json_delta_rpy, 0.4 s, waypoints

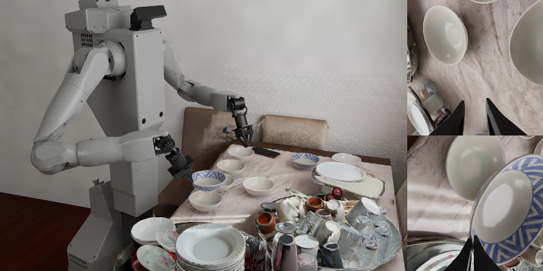R 445 -148 177, 26 42 -87, 49 72 50, 2. L 446 328 177, 44 -25 -87, -75 43 -50, 24. Camera 1336 -1410 935, -52 78 -34, 84 55 0

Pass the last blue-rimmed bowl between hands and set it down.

{"right": {"position": {"x": 21.0, "y": 102.2, "z": 2.6}, "rotation": {"roll": 0.0, "pitch": 0.6, "yaw": 16.9}, "grip": 0.00}, "left": {"position": {"x": -24.5, "y": -91.8, "z": 27.3}, "rotation": {"roll": 0.1, "pitch": -0.3, "yaw": -9.5}, "grip": 0.31}}
